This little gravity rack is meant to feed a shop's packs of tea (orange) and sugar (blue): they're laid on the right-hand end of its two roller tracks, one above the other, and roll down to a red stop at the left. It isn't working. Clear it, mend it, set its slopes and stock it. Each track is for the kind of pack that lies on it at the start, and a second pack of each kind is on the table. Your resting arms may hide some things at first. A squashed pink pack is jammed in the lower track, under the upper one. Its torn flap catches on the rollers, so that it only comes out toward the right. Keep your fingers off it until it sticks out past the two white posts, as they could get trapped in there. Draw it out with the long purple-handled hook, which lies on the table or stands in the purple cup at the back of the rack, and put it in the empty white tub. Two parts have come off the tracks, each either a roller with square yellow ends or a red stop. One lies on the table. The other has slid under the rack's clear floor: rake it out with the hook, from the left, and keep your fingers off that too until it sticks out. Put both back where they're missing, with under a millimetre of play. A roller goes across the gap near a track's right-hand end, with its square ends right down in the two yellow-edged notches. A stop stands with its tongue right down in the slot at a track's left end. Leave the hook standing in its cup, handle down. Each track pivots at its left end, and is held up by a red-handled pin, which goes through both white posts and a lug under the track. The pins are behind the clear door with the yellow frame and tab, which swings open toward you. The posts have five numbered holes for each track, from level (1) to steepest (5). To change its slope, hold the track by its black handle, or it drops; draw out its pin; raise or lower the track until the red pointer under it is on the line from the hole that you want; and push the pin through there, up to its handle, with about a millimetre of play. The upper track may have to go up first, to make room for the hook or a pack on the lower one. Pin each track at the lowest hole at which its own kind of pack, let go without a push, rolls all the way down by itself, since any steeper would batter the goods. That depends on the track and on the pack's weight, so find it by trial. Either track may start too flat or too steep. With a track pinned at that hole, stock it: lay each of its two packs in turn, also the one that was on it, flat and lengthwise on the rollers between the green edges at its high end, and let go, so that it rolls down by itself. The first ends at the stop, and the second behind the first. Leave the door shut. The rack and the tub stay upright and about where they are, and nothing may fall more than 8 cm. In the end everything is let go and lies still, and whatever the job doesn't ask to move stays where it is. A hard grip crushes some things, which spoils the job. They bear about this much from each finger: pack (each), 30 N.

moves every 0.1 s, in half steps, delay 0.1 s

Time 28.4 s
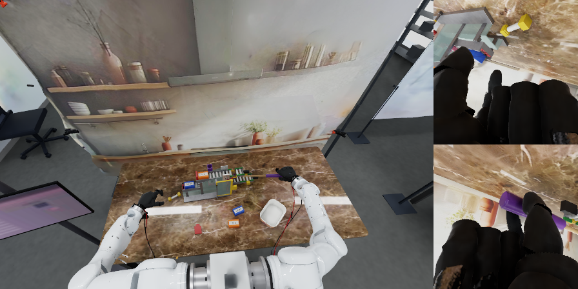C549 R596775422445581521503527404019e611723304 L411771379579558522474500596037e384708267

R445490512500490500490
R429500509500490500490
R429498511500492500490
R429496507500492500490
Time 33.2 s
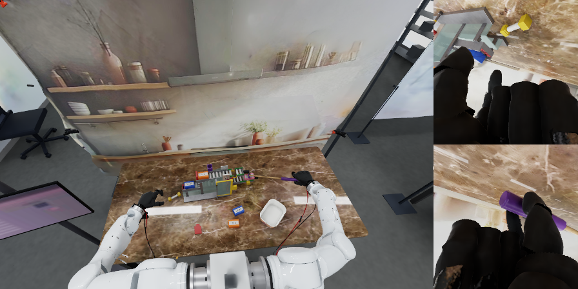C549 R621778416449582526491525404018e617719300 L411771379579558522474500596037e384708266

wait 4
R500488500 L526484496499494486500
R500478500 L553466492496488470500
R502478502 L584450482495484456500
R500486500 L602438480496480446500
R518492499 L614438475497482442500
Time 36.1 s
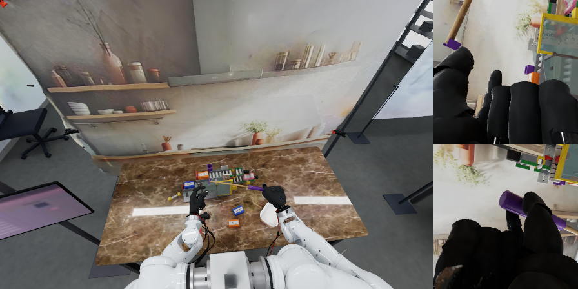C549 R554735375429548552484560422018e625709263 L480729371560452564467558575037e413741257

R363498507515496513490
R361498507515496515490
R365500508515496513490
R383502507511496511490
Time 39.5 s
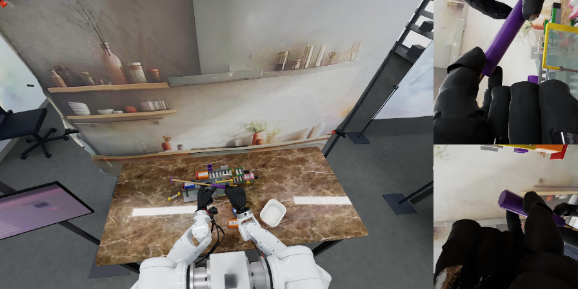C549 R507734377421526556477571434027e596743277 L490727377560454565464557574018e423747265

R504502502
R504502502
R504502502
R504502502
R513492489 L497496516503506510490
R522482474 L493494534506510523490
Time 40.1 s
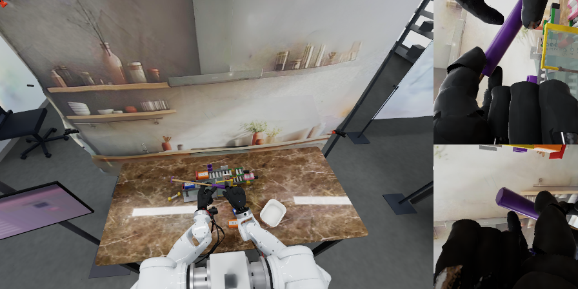C549 R507734377421526556477572434037e596743276 L490727377562454564465556575018e422746266

R527476466 L483494559507514537490
R527476464 L482492571509518543490
R522482472 L476486576511520545490
R516488477 L478486579510520547490
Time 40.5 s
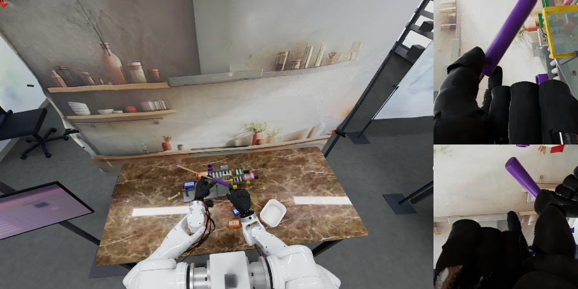C549 R512729371421526556477572434037e603739272 L489727388579469553463544582018e415741276

R534510497490498499500 L476486580510518547490
R557530514482498499500 L480488579511518545490
R586546529476496496500 L480488577511520545490
R602556534470496498500 L478488577510520547490
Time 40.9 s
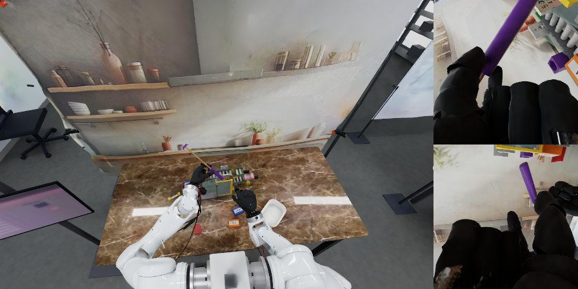C549 R521733371420531552478565427037e610733270 L487725402593494537465526590018e407732291

R613562537468496496500 L478486579510518547490
R613564537468496496500 L478486579511518545490
R613562539468496494500 L480484581511520545490
R613564539466496495500 L482484581509520545490
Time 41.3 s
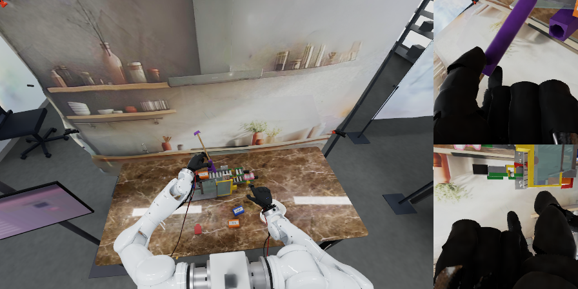C549 R540744377419541541481548414037e620721269 L485724415595520525473511596018e405722303

R615564539466496495500 L485494563508514533490e522464552
R615566539468496494500 L487504543506508521490e520482532
R615564539468496496500 L492518519501502508490
R617562541466496495500 L495520508
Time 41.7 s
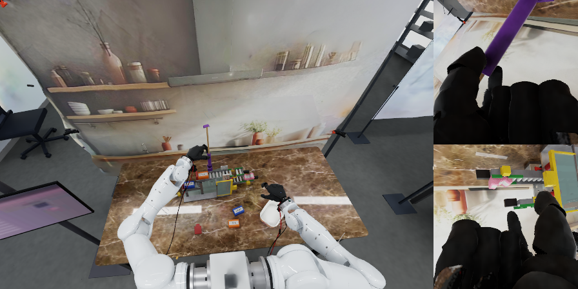C549 R562758385418552526486526404037e626711273 L482723427590542515483500599018e409714314

R601552538472498496500 L498516502
R586542533478498496500e490516529 L498510500
R558532523484498499500 L498504502
R543522517488500499500
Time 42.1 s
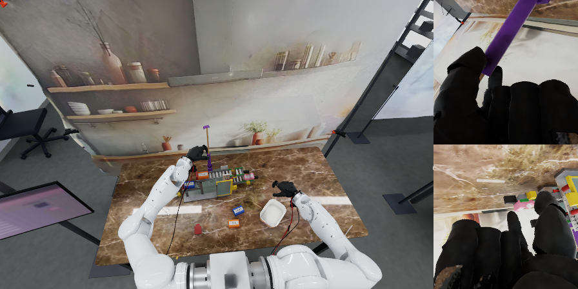C549 R584770392419558510490504401037e626712279 L482726428589542515483500599018e409714314

R519510508494500500500
R506502504
hold
hold
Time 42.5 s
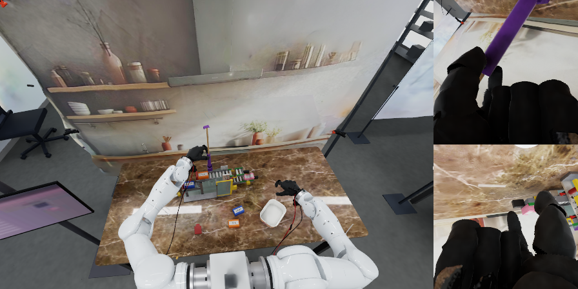C549 R588772394419559509490500401037e625713282 L482726428589542516483500599018e409714314

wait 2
L500506500504496500490
L502512498508490499490
L504518496504494498490
L504520496
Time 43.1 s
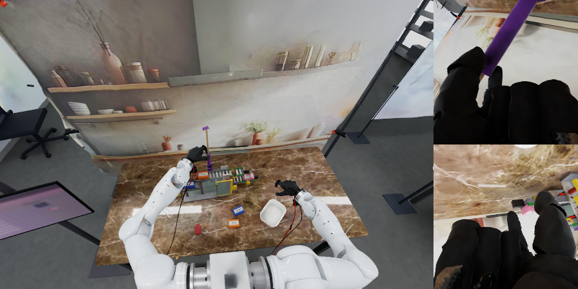C549 R587772394419559508490500401037e625713282 L482727428589541521479496598018e409715313

L500516500
L500518500
L500522500
L498526500
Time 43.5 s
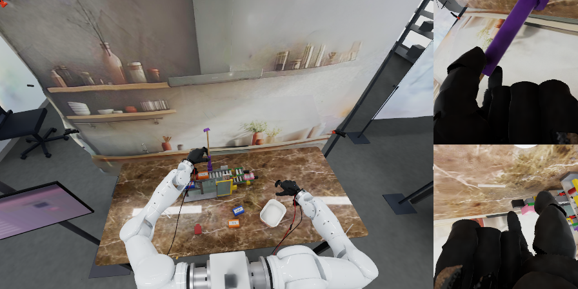C549 R587772394419558508490500401037e625713282 L482730428589541521479496598018e410717313

L500520500
L500510500
L500510500
L500512500
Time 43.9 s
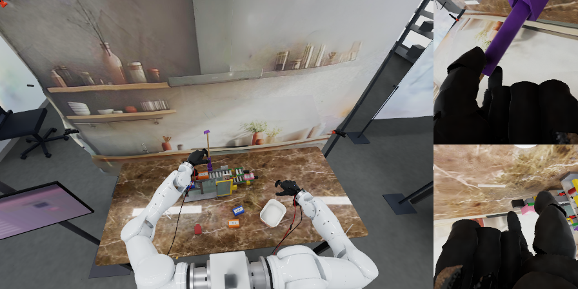C549 R587772394419558508490500401037e625713282 L482734428589541521479496598018e411718313

L500516500
L500514500
L500508500
hold
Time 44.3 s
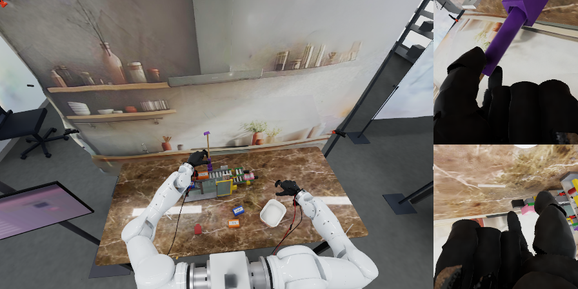C549 R587772394419558508490500401037e625713282 L482736428589541521479496598018e411719312

hold
hold
R481500519500496494500 L502500500500500500530
R461498539499492486500 L502500500500500500530
R439490565502486476508 L484494495500500500520
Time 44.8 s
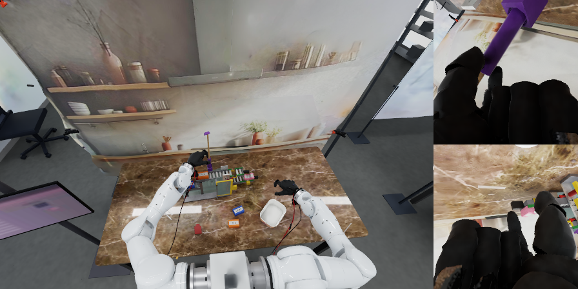C549 R585773395421561506492499400037e623715284 L482736428589541521479496598029e411718312

R426486580504482472508 L467490491
R417482588504482472508 L443486486
R419482590504482470505 L433484483
R419482590504482470506 L422508466498498504500
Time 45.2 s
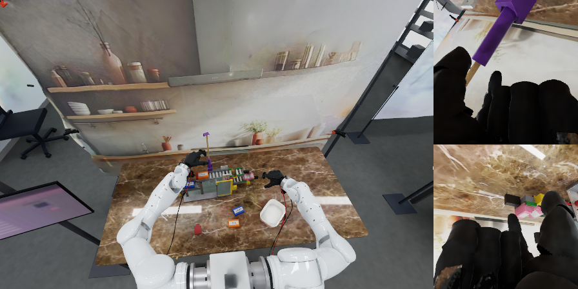C549 R570772410436577497505500400046e615721299 L475734426589541520479496598041e406717309

R419484588502482470505 L418532449498498506500
R437492567502486478505 L413552437496496506500
R456500547503492486500 L411556433495496508500
R484516521501496492500 L411558431495498508500
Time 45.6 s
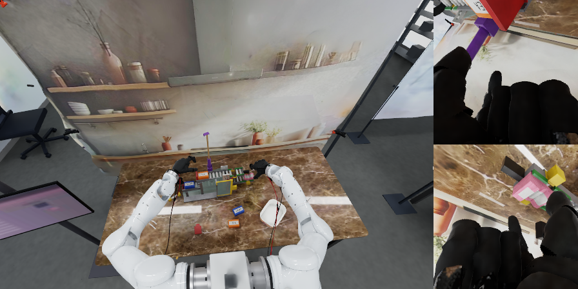C549 R556771425452587492516500401052e602722316 L459741416587545521478497597041e396715298

R494520506 L411556433495498508500
R504512502 L409558433495496508500
L411558433495496508500e471482438
L411560433493496508500e476480442
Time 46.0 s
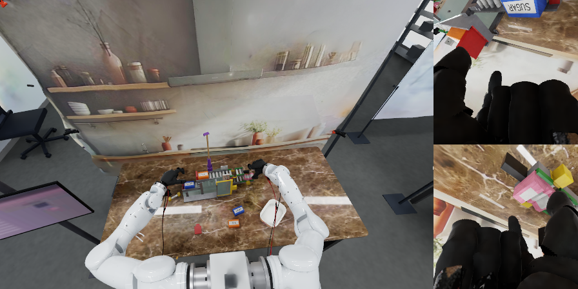C549 R555773427454588491517499402053e599722319 L441752402584549521477498597041e388710285

L411558433495496508500
L407560433495496508500
L407562431493496510500
L420556440493498510500
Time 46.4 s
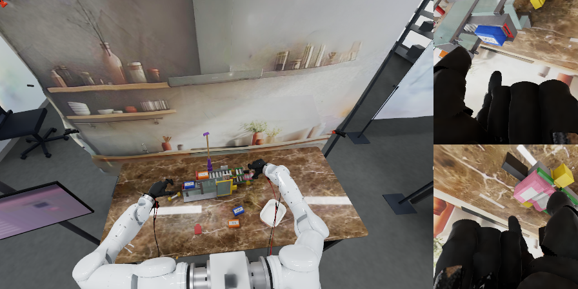C549 R555773427454588492517500402053e599722319 L424762389582554522475498597041e384706275

L434546449495498508500
L451534464
L464526471
L481512486
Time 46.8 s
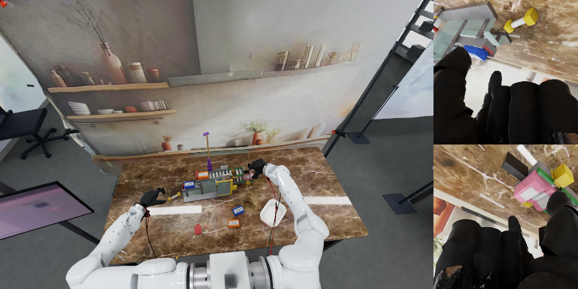C549 R555773427454588492517500402053e599722319 L412770380579557522474499597041e383702271

L490506495
L496502498
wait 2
R498512496500506500500
R496524494500512500500
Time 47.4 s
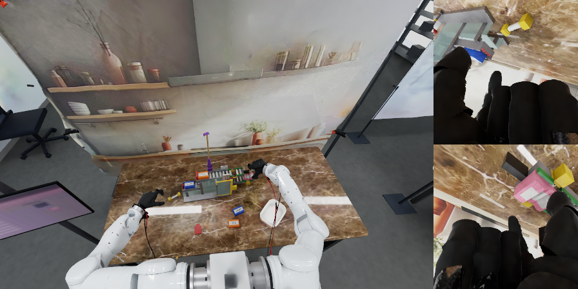C549 R555773427454588492517500402053e599722319 L411771379579557522474500597041e382702271

R492532493500506502500
R494534496
R500530498
R500526496
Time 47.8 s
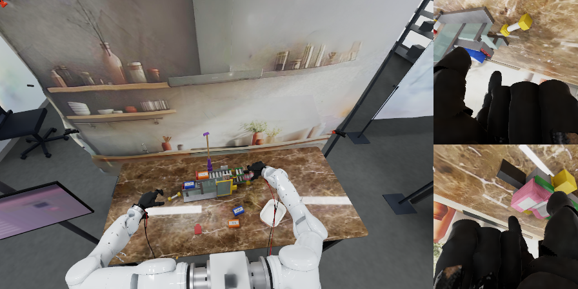C549 R554778426453588495513501401053e598724318 L411771379579557522474500596041e382702271

R498516498498500500460
R498510498498500500460
R498504498500500498466
R500504498500500498466
